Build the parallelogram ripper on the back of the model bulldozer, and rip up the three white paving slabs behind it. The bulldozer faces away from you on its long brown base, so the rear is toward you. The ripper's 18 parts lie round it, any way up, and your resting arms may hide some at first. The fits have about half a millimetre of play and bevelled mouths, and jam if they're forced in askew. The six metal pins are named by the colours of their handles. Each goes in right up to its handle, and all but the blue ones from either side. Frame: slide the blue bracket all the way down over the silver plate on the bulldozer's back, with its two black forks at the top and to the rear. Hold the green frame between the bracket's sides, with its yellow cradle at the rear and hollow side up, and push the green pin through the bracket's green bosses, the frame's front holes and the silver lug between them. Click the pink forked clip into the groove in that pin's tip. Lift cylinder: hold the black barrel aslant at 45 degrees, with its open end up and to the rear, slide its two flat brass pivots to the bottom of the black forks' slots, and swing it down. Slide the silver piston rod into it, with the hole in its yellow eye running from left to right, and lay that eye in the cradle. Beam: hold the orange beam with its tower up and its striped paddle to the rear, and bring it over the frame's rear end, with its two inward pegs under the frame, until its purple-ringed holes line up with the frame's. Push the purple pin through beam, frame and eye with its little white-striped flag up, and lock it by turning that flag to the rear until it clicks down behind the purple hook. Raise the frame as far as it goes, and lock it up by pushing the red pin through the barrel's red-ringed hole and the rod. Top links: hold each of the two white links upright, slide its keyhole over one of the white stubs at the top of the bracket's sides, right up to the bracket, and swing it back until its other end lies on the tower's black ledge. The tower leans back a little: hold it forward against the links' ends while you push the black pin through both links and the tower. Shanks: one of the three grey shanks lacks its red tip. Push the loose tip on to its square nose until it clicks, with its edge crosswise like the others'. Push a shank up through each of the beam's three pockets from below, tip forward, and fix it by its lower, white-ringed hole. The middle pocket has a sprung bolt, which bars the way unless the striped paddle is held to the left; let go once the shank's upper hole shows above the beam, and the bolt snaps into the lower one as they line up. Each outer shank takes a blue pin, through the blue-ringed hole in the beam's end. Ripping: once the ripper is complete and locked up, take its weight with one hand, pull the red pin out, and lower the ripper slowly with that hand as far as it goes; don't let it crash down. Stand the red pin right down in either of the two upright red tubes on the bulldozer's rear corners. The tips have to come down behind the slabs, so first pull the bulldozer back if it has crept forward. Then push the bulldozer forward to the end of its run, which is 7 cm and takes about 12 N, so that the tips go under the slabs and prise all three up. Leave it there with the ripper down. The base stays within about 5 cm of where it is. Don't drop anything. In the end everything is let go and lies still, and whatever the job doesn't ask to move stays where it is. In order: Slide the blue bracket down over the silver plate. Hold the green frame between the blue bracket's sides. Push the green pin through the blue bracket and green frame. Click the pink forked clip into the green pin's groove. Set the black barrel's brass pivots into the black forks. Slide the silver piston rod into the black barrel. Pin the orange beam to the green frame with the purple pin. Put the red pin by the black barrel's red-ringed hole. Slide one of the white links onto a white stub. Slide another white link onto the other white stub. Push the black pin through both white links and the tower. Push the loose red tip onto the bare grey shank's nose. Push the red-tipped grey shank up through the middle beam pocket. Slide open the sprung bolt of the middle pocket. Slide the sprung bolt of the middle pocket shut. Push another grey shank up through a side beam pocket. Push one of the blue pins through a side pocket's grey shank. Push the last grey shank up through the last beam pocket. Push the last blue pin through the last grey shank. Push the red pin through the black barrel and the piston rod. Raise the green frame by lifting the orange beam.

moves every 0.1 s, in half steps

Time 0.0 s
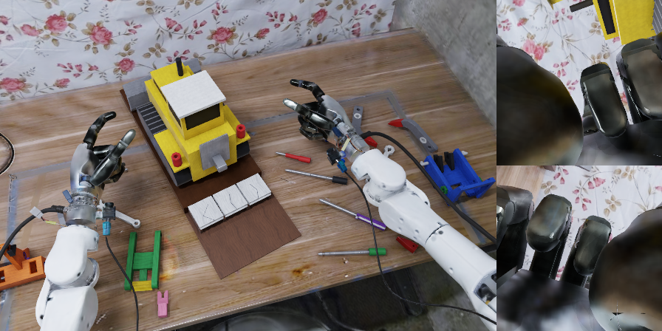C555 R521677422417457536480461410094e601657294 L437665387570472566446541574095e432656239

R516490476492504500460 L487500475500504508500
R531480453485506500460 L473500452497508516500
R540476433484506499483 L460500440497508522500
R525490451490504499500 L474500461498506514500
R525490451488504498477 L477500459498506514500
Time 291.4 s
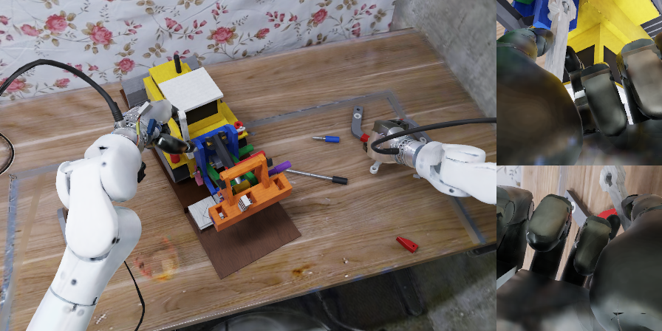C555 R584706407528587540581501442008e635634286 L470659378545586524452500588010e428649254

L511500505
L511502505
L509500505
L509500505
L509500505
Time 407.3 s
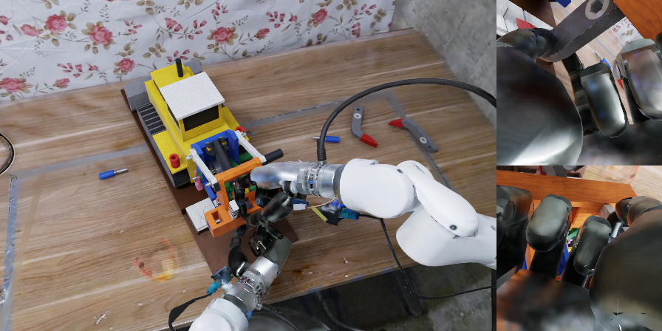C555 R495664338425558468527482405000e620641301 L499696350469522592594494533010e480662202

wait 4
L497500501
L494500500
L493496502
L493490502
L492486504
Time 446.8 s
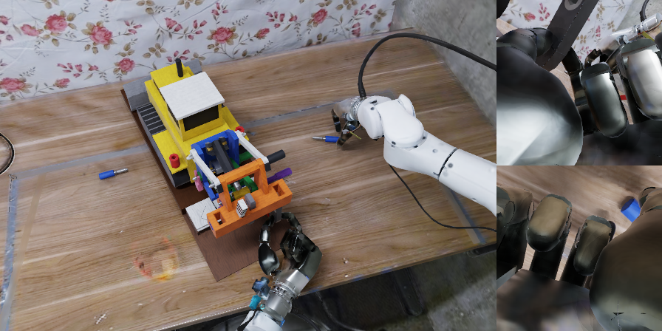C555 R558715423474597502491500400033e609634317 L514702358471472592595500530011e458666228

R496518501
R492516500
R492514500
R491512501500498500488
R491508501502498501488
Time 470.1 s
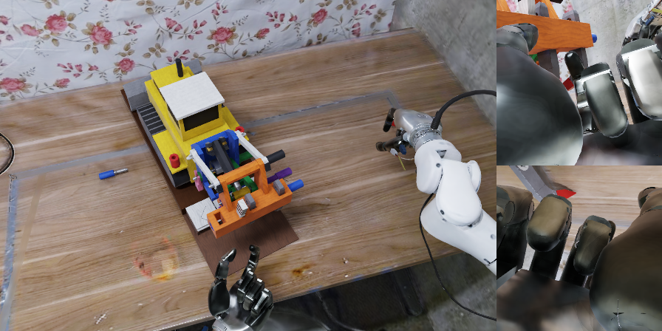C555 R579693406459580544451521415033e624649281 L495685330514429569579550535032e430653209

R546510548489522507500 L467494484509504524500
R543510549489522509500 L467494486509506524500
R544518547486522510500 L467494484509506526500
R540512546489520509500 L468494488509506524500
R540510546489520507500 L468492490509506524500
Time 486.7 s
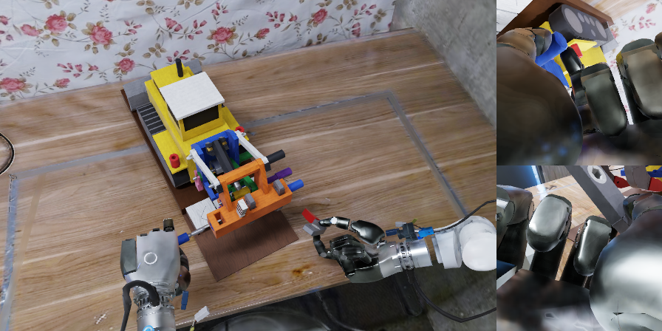C555 R533693346427505568552441561010e642618289 L465677331499580560452447570013e424646203

R441512473475520521493 Le507502490
R435514472474520523493
R429514472473520525493
R426516475476518524493e468588455
R425518477480516525493e459590450
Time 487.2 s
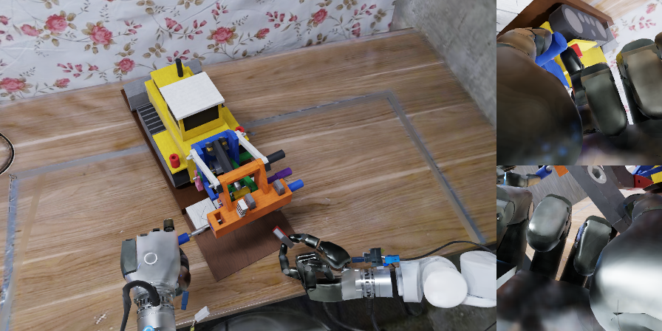C555 R516697340437507577571466562010e637633282 L465677331499580560452447570013e425646202

R447514488486514519493
R449518490486514517493
R438520489483514520493
R438520485485512521493
R437516487485512521493
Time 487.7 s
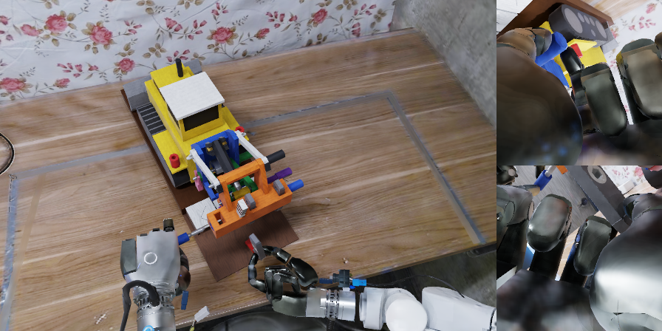C555 R504700336443507582581484557010e627648275 L465677331499580560452447570013e425646202

R433518488485514521493e429564457
R435516486486512519493e430558455
R447512502487510515493
R457510516491508510493
R462506520495506509493
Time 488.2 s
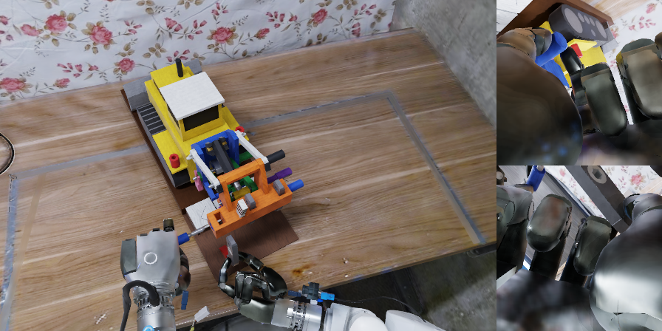C555 R489704335450508586586502550010e613659268 L465677331499580560452447570013e425646202

R472504515496504507493e460520488
R484502518e469516486
R493500523
R495502524
R494500521
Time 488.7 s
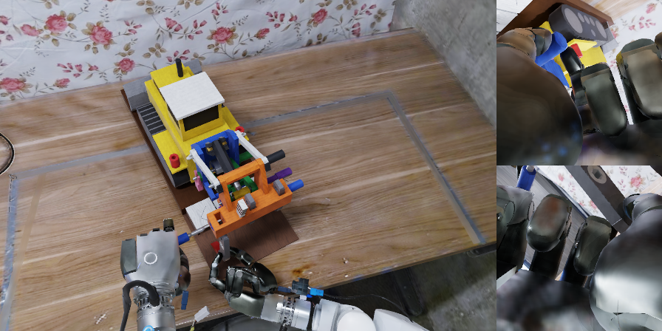C555 R485704338450509586587504549010e606662267 L465677331499580560452447570013e425646202

R494498521e480508492
R494500521e477510487
R495502522
R500502515
R500500508
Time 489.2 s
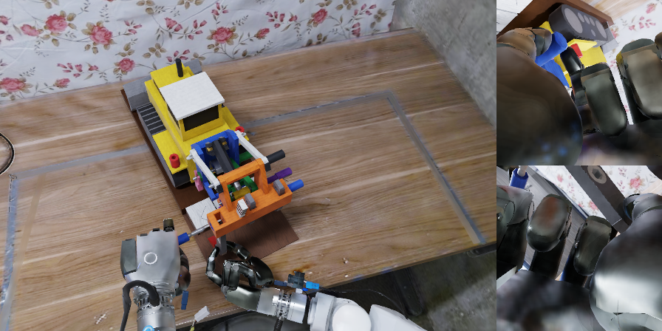C555 R484704341450509586587504549010e603664266 L465677331499580560452447570013e425646202

R502500507
R500500506
R501500504e494502492
R501500504
R503500503
hold
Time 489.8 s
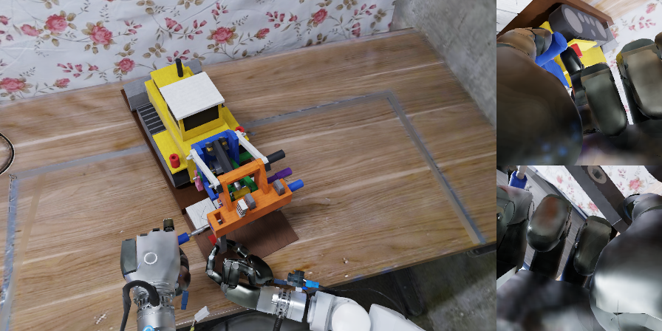C555 R484704342451509587587504549010e603664265 L465677331499580560452447570013e425646202

hold
R503498499503502499493
R503492497505504497493
R501492496
R501494498
hold
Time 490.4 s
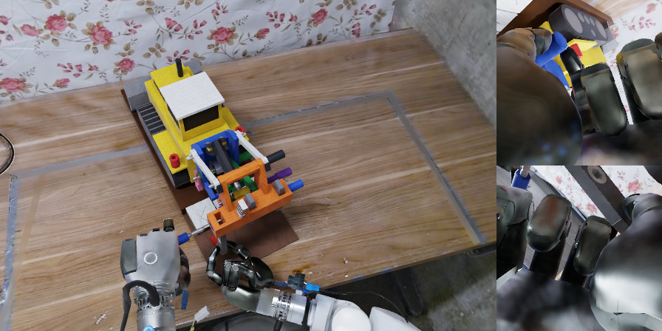C555 R484703341452507588588502548010e603664264 L465677331499580560452447570013e425646202

hold
hold
hold
hold
hold
R499498502
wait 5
R497494501501498503493
R497490503505498504493
R496488505507500504493
R496490505505500504493
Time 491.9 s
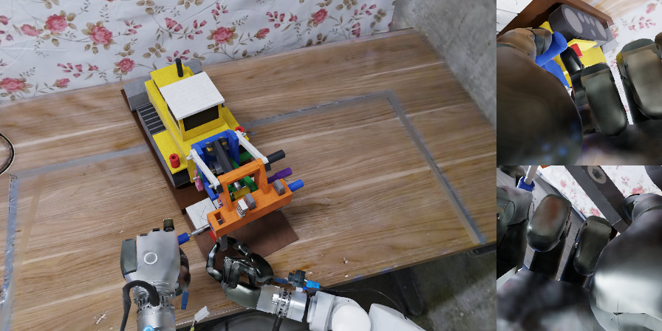C555 R484701342452503588588503548010e602664265 L465677331499580560452447570013e425646202

R495488503505500506493e481506492
R495488503e483506488
R497488501
R500486500
R500484500
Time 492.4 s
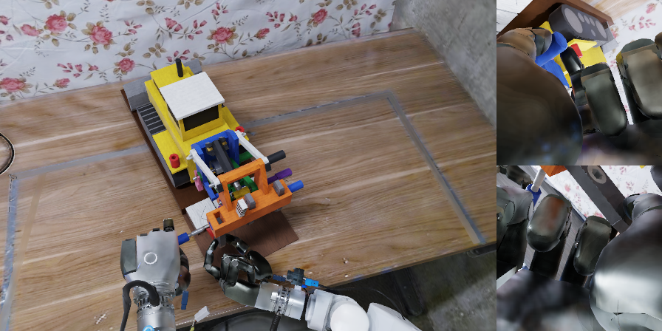C555 R483698343452501588588503548010e601665263 L465677331499580560452447570013e425646202

R500484500
R500484500
R500484500e496502480
R500488500e493502483
R502492501
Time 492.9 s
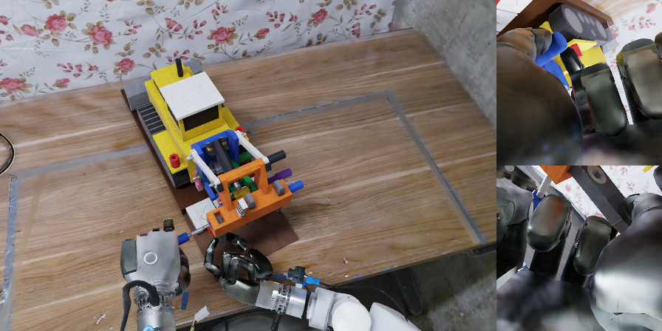C555 R484696343452502588588503548010e601664261 L465677331499580560452447570013e425646202

R500492500
R500494500
R497494501
R497494501
R500496500
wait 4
R500494500
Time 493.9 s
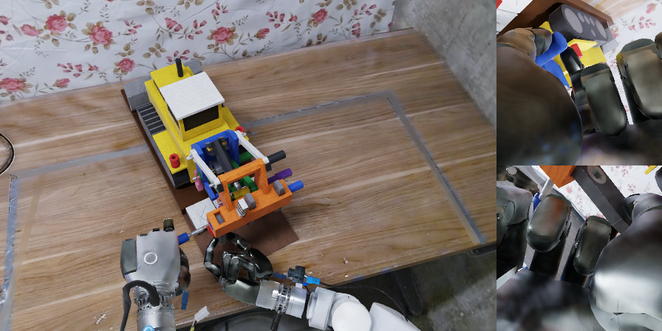C555 R484695343452501588588504548010e601664260 L465677331499580560452447570013e425646202

R499488502
R500492500
R502492501503498499493
R502488501
R502492501e493502483
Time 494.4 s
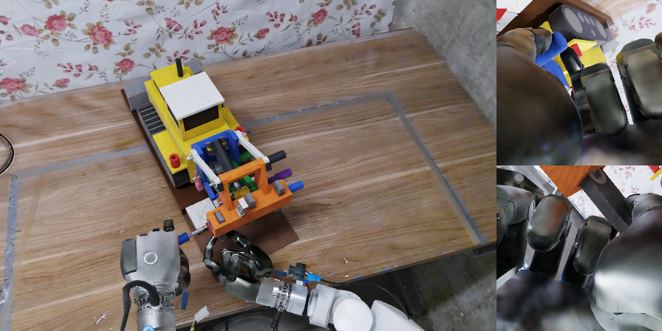C555 R484692343451500587587503549010e602664260 L465677331499580560452447570013e425646202

R500492500e490502478
R500490500
R500492500
R500492500
R500490500501500498493
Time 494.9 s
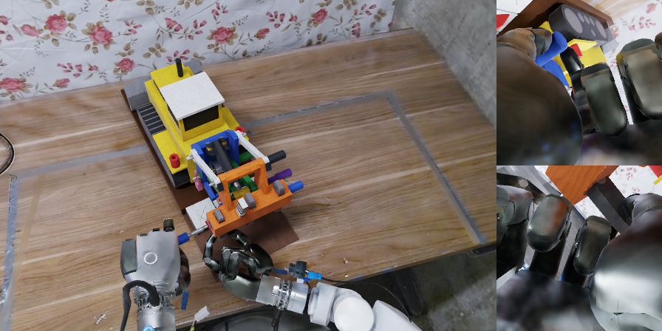C555 R484690343451500587587503549010e601664257 L465677331499580560452447570013e425646202

R502492501
R502490501e492502485
R502492501e491502481
R502492501
R500500500
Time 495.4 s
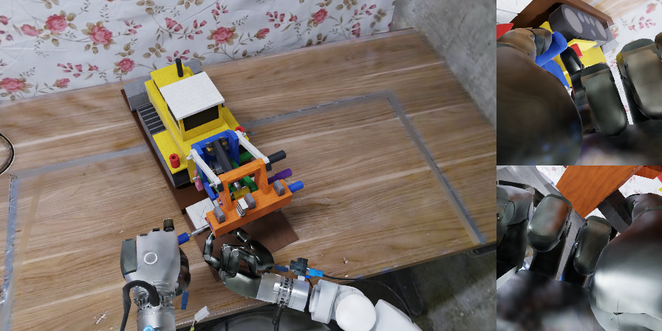C555 R484687343451500587587503549010e600664254 L465677331499580560452447570013e425646202

R500504500
R500506500
R500506500
R500506500
R500506500
R500504500
R500504500
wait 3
R500504500 L506498502497502503490
R500506500 L511498504496502505490
R501508498 L517492507496504505490
R501506498 L513496504
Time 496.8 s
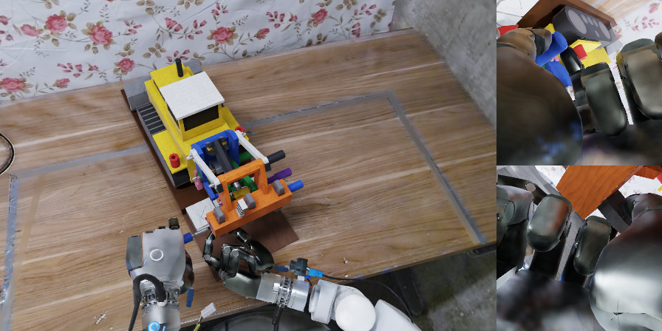C555 R484687343451500587587502549010e600665254 L467677332497582557455448572013e426647203

R501506498 L505494504
R501504498e492502493 L504496501
R501504498e492502493 L502496501
L502496501
L502496501
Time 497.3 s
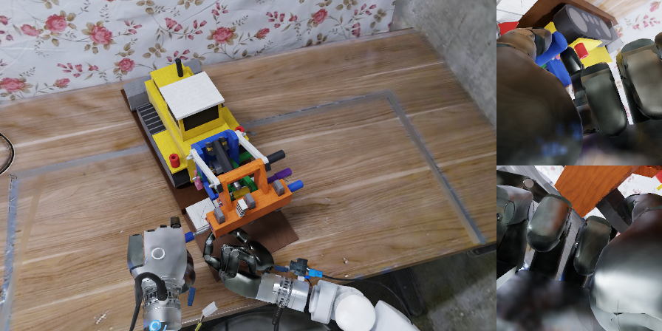C555 R484688343451500587587502549010e599665253 L467676332497582557455448573013e426647204

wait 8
R500496500
R500496500
R500496500
R497496501
hold
hold
hold
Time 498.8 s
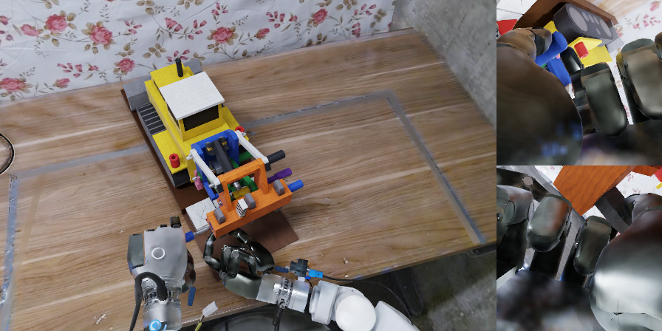C555 R484688343451500587587502549010e599665253 L467676332497582557455448573013e426647204

L499502502
L499504502499498497490
L500504500
L498504499
L498504499
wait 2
L503502503
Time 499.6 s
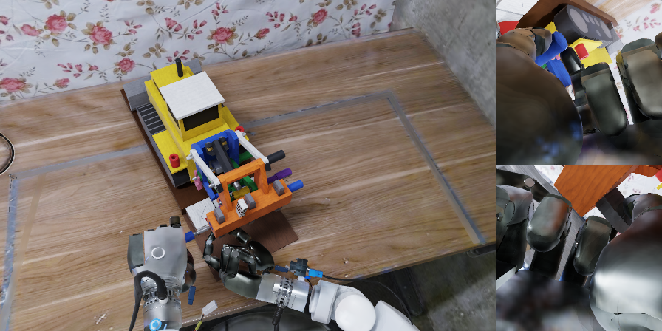C555 R484688343451500587587502549010e599665253 L467676332497582557454448572013e426648204

L511502505
L511500505
L511500505
L512500508
L510502507
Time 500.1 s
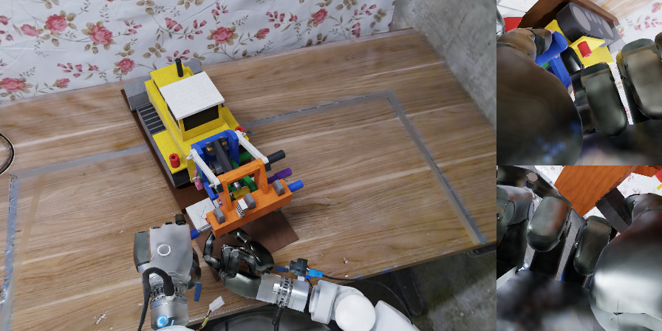C555 R484688343451500587587502549010e599665253 L469677334497582557454449572013e429650205

L512502508
L515500507
L513500506
L509500505
L509500505
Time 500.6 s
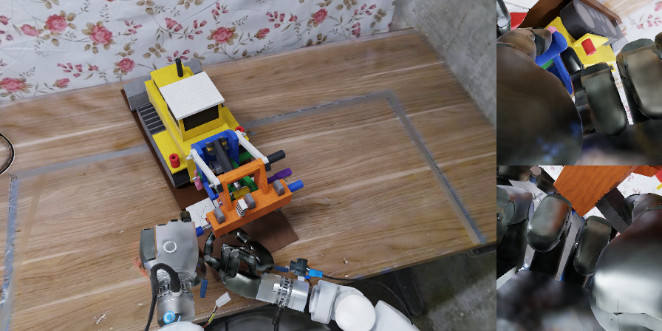C555 R484688343451500587587502549010e599665253 L471677335497582557454449572013e431652206

L508500502
L504500501
hold
hold
R500500500500500500514
R500500500500500500508
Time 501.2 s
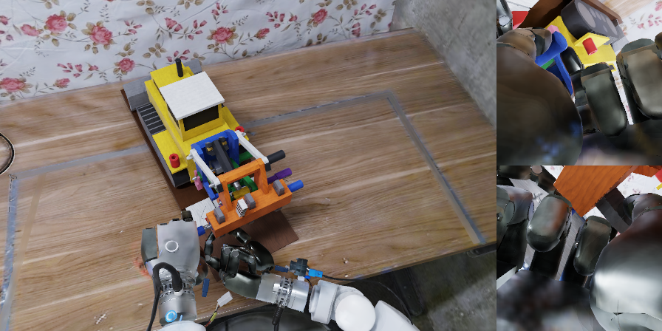C555 R484688343451500587587502549012e599665253 L472677335497582557454449572013e431653206

R502496501500500500520
R503494503500500500516
R503498503500500500509
R505504504e494500492
R505504504e494500492
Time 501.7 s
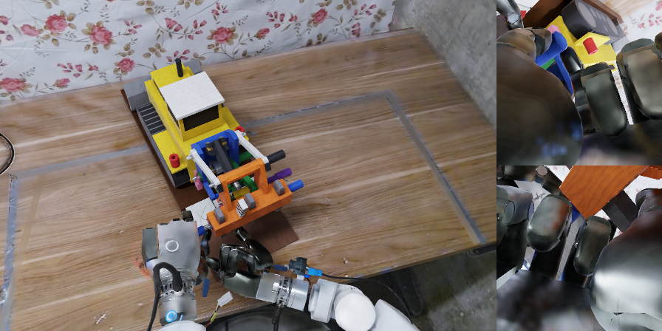C555 R483687343451499587587503549029e599665253 L472677335497582557454449572013e431653206

R505504504
R506506502
R504506501
R504504501
hold
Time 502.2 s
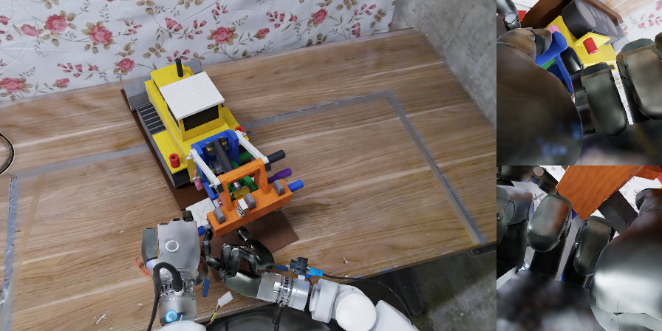C555 R484687344451500587587502549029e599665252 L472677335497582557454449572013e431653206

hold
hold
L504500501
L506500500
L510498501
L510498501
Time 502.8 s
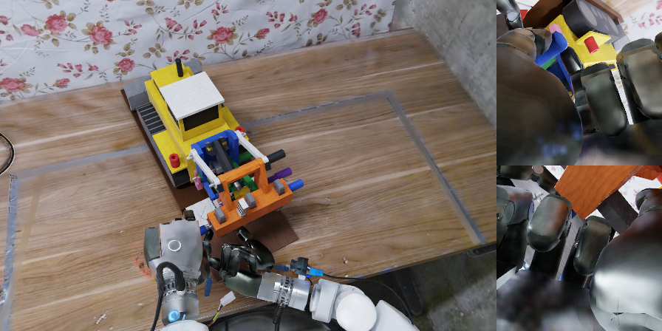C555 R484687344451500587587502549029e599665252 L473676335497582557454448572013e432653207

L513500504
L515502505
L513502504
L511502504
L508502502
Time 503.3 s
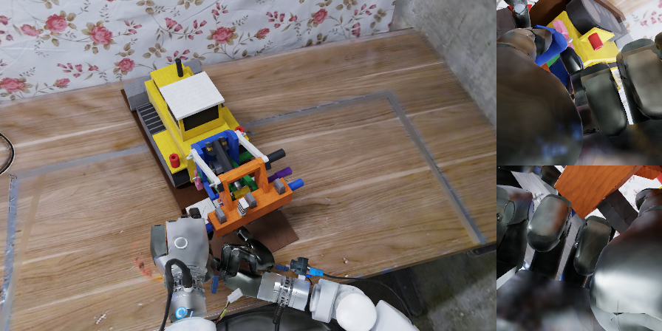C555 R484687344451500587587502549029e599665252 L475676336497582557454448572013e435655208

L504502499
hold
hold
L503500499500502500514
L502500501500502500509
L501502498500500500514
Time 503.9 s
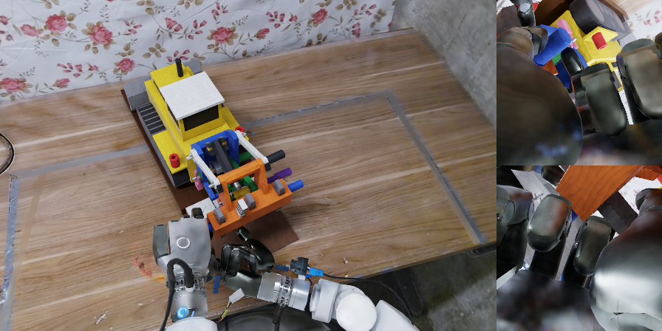C555 R484687344451500587587502549029e599665252 L476677336498582557455449573019e434655208

L494500498500498500508
L492500498500498500513
L490500499500500500510
L490500499500500500505
L491496501
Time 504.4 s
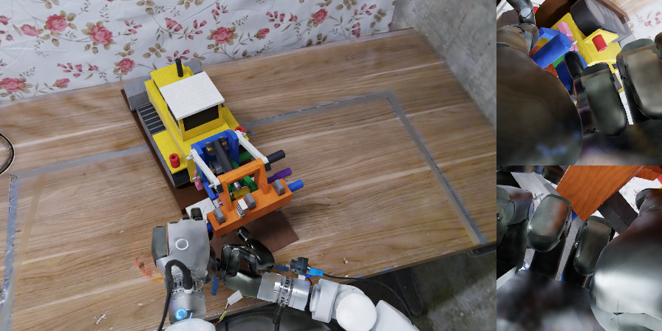C555 R484687344451500587587502549029e599665252 L476677336498583556455449574032e434654207

L493496502
L493496502
L496496501
hold
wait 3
R515500478 L500480487
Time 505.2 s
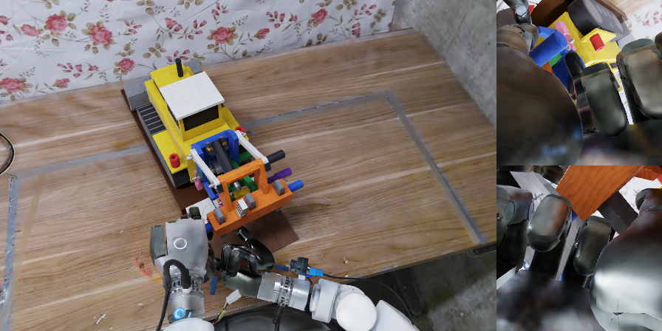C555 R484687343451500587587502549029e600664252 L475676335498583556455449573032e433654208

R533500456503500499500 L501460475
R557502459509498492500 L503446482496502492500
R571502474514498490500 L506446494491502487500
R578498486518500489500 L503438505493504487500
R578498491521498488500 L504432514492504485500
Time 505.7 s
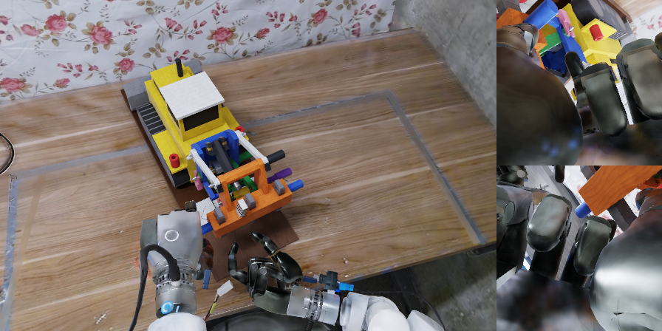C555 R498686336450493586586492550029e610660247 L476665332506586550452458577032e431653210

R579498495521498486500 L505428518491504482500
R573498502521498486500 L506426523493504483500
R567496506528496485500 L512432535491506481500
R567496514534492485500 L523438549489506476500
R562500523531494487500 L528450565489506476500e532522608
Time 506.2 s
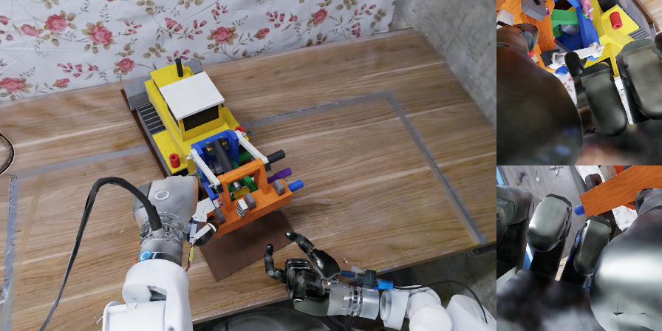C555 R514685336444479580582470549029e619656249 L481653338525589537450479584032e431656227

R551498530531494487500 L534466573490506478500
R535496523524496491500 L526480558492502485500
R532496526521496492500 L528488557492502485500
R530496524523494493500 L538498560489504482500
R532496526523494493500e521486548 L536500559489504482500e511486574
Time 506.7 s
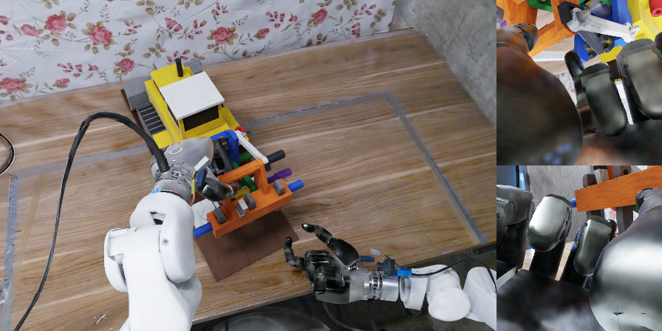C555 R523685340438468571576453545029e622654257 L489651352541587527452496587032e438658245

R534494531530494490500e525480556 L518496537495502490500e492482548
R532498531535490488500 L504494516
R534496538535490488500 L501498504
R535490542537490488500
R533490542537490488500e520470565 Le476484511
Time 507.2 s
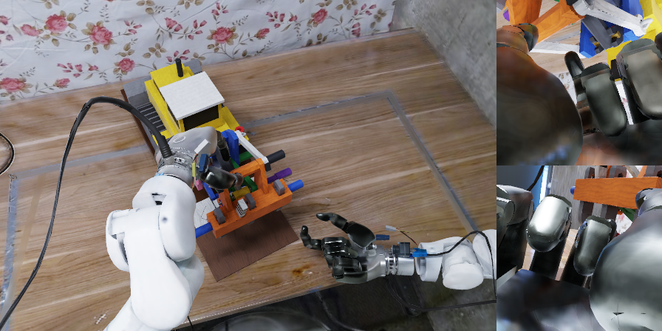C555 R531685347428455554567434534029e626650270 L491651355543587525452499588032e437656251

R531488543537490488500e520466565 Le471480512
R526496537538488486500
R524494537537490488500
R522492536536490490500
R520492536536490490500 Le471478512
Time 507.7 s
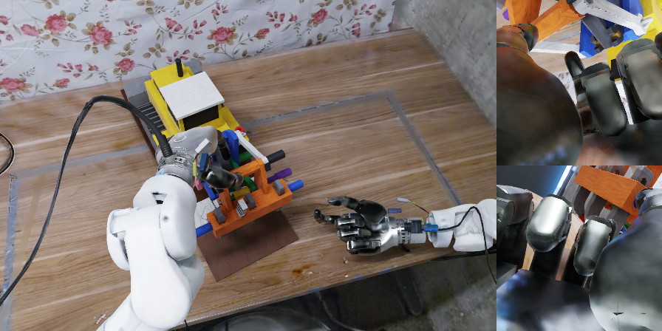C555 R537684354419449531557419516029e628644282 L491651355543587525452498588032e434654252

R520492536539490489500 Le467476513
R519490535539490489500
R515490534538490491500
R513490531536490490500
R510490530536490490500 Le481484509
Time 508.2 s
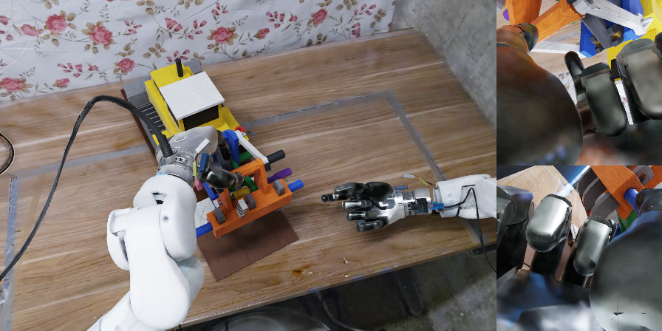C555 R541683361413451506548413493029e628641290 L491651356543587525452498588032e431652253

R508490530538490491500 Le479482508
R503488530538490493500
R501488530538490493500
R496486528540490493500
R490486524540488493500
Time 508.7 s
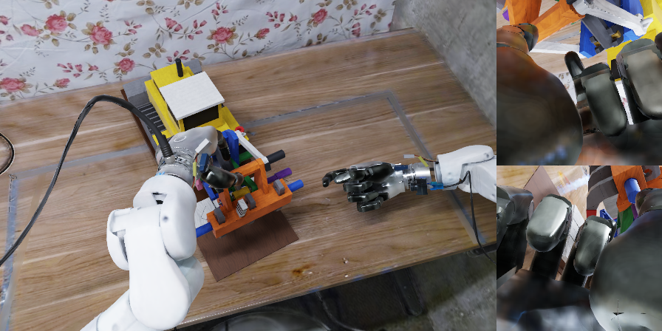C555 R541681367410460483544416468029e626639296 L491651356543587525452498588032e429650254

R485486522537488495500
R480484523537488495500 Le487488507
R476484522538488493500 Le487488507
R472482523536488490500
R464482522536486490500e492482533
